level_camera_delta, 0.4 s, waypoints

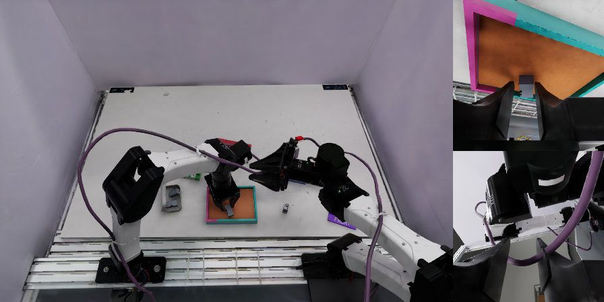R 59 617 360, -94 9 32, 0 96 -27, 36. L -18 837 359, -1 100 0, 93 1 36, 30. Camera 881, -2 83 56, 100 2 0

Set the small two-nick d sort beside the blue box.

R499501499500500500501 L501505501500501500501
